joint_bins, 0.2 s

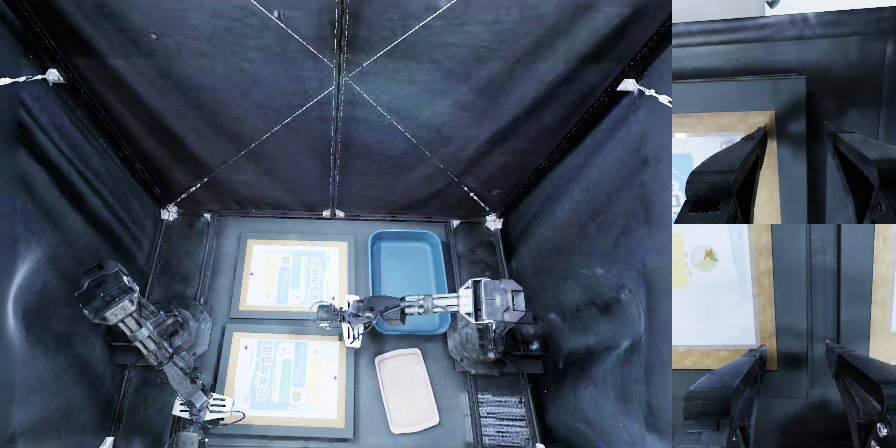R joints -6 12 23 11 35 -11, 17 -35 42, -7 32 -94, 100 -3 -9, 44. L joints -50 -11 54 -13 33 50, -223 319 41, -27 -5 -96, 2 100 -6, 45. Camera -211 11 1238, 44 -2 -90, 2 -100 3

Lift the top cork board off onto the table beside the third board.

128 127 128 128 128 129 175 128 129 128 128 127 128 174
